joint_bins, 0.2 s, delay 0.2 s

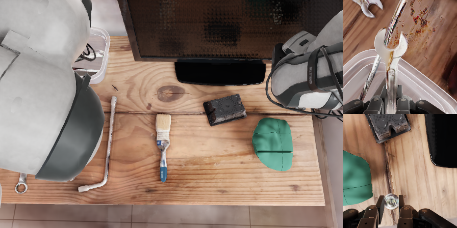R joints -21 23 6 -141 -10 163 -88, 460 -386 115, -1 -1 -100, 99 -13 0, 24. L joints -42 54 37 -104 -24 138 -118, 599 260 83, -11 28 -95, 85 52 6, 16. Camera 153 -60 884, 31 1 -95, 1 -100 0

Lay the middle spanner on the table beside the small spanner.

128 128 128 128 128 128 128 0 124 119 133 123 131 124 128 1
